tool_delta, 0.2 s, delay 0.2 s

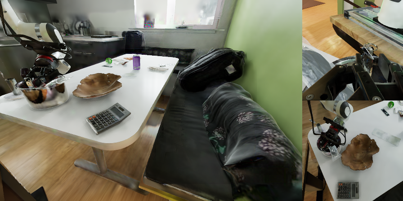R -467 197 454, 18 29 -94, -98 -5 -21, 34. Camera 314, 1 50 86, 100 -3 0

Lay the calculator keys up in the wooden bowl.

R501498501501500500505
